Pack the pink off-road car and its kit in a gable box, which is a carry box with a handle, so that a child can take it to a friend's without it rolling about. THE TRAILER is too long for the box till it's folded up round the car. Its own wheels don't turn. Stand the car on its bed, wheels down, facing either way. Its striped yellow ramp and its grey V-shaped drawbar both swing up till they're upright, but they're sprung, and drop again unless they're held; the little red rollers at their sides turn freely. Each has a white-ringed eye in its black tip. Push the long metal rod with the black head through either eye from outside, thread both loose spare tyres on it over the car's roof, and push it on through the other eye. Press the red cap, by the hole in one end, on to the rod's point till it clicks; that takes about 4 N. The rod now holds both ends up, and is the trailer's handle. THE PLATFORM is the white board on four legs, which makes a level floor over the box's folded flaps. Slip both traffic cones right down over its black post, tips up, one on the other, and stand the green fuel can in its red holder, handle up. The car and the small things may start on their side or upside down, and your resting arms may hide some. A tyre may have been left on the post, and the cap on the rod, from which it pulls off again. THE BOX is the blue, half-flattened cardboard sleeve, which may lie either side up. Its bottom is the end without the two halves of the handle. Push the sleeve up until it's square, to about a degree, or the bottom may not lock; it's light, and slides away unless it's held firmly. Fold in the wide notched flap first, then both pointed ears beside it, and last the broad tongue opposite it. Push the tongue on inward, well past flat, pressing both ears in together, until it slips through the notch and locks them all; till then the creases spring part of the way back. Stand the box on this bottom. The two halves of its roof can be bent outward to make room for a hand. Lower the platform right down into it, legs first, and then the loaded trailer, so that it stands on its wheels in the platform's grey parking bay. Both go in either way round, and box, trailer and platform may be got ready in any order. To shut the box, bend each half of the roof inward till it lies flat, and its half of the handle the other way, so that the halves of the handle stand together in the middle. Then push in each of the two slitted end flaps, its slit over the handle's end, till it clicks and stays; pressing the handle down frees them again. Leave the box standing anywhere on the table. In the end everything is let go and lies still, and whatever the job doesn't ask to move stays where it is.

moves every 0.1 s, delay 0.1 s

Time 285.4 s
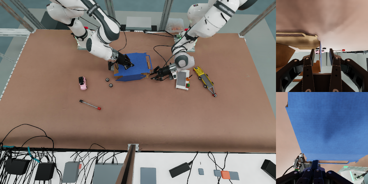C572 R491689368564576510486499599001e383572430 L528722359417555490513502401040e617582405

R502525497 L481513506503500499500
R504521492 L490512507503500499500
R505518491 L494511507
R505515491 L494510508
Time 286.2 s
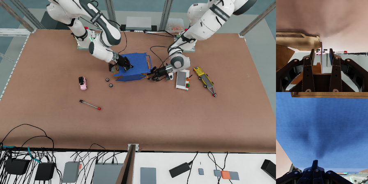C572 R490699371563577510486499599000e385574425 L522725360417556492512503401040e614585402

R508506491499503499500 L498501500
R508505490 L498485499
R508504490 L496469499
R507503490 L495455500
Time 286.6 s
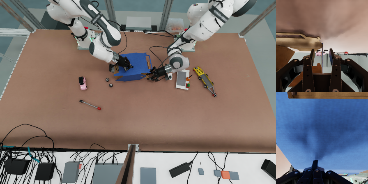C572 R490700371563577509487499599000e385575425 L521725360417556492512504401040e614585402

R507503492 L497445500
R505503494 L499441502
R503502496 L502442505
R501500498 L507459510501501498500
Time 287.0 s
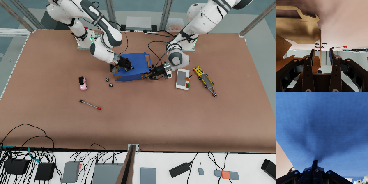C572 R492701369563577507489500599000e385576423 L515712357417554490514503401040e613580409

L509466511502502497500
R498499500 L510471512502502497500
R498499501 L508473511502502498500
R498499501 L509479510502502498500
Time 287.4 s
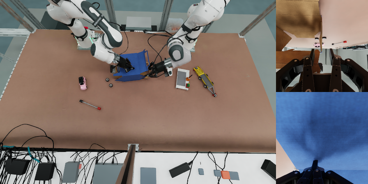C572 R492701368564577507489500599000e386576422 L514702357417554489514503401040e613575417

R498499501 L509480510502502498500
R498499502 L510482510502502497500
R498499502 L509482510502502498500
R498499502 L509483510502502498500
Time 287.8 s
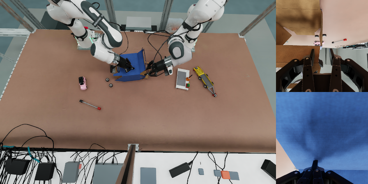C572 R492701368564577507489500599000e386576422 L513698357417554489514503401040e613573421

R498499502 L509484510502502498500
R498499502 L509484510502502498500
R498500502 L509484510502502498500
R498499502 L509486510502502498500
